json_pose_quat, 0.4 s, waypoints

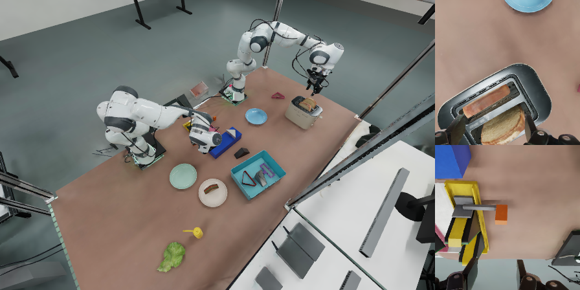R 226 -185 180, -70 3 -71, -4 -100 0, 46. L 573 696 320, -4 -4 -100, -87 50 2, 68. Camera 871 -572 1204, -40 38 -83, 68 73 0
{"right": {"position": [0.226, -0.185, 0.180], "rotation": [0.008, -0.925, 0.020, 0.379], "gripper": 0.046}, "left": {"position": [0.573, 0.696, 0.320], "rotation": [0.030, 0.500, -0.865, 0.008], "gripper": 0.068}}

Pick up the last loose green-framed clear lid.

{"right": {"position": [0.227, -0.183, 0.178], "rotation": [0.010, -0.924, 0.021, 0.382]}, "left": {"position": [0.589, 0.886, 0.274], "rotation": [0.015, 0.605, -0.796, -0.002]}}
